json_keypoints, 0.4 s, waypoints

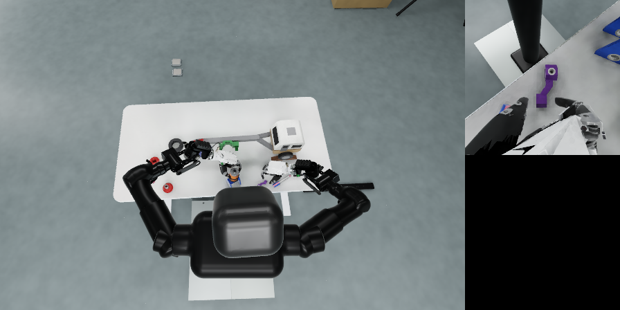R 293 -169 43, -42 36 -83, 59 80 5, 34, tips -17 116 200, -17 167 214, -29 117 165, -49 121 160, -70 124 156. L 294 4 158, -62 -33 -71, 50 -87 -3, 39, tips 19 100 206, 21 170 209, 30 114 158, 51 119 153, 72 125 149. Camera 2 26 1207, 35 -1 -94, 0 -100 1
{"right": {"points": [343.0, -212.4, 142.9, 277.1, -190.8, 41.4, 308.9, -147.6, 44.2], "thumb": [-17.0, 116.0, 199.8], "index": [-17.3, 167.0, 214.3], "middle": [-28.7, 117.2, 164.8], "ring": [-49.4, 121.1, 159.9], "little": [-69.8, 124.1, 155.5]}, "left": {"points": [368.2, 44.0, 242.9, 308.7, -21.7, 156.8, 279.2, 29.7, 158.4], "thumb": [19.3, 100.4, 206.4], "index": [20.7, 169.8, 209.0], "middle": [30.1, 114.3, 157.6], "ring": [51.0, 119.3, 153.0], "little": [71.7, 124.6, 148.8]}}

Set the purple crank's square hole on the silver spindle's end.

{"right": {"points": [342.4, -213.7, 111.9, 277.5, -191.3, 10.2, 307.7, -150.2, 12.8]}, "left": {"points": [368.5, 43.8, 242.7, 299.1, -4.9, 157.1, 289.2, 12.5, 157.6], "thumb": [19.2, 100.2, 206.4], "index": [20.7, 169.6, 209.0], "middle": [30.1, 114.3, 157.4]}}
